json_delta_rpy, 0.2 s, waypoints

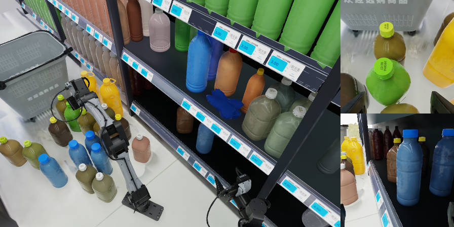R 174 -89 285, 67 74 5, 74 -67 1, 98. L 266 758 266, 24 77 -59, 95 -30 -2, 62. Camera -344 -78 1197, 59 28 -75, 42 -91 0

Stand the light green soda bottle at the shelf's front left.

{"right": {"position": {"x": -0.3, "y": 0.1, "z": 0.1}, "rotation": {"roll": 0.0, "pitch": -0.1, "yaw": 0.0}}, "left": {"position": {"x": -9.5, "y": 31.3, "z": -11.8}, "rotation": {"roll": -2.1, "pitch": -0.2, "yaw": 5.6}}}
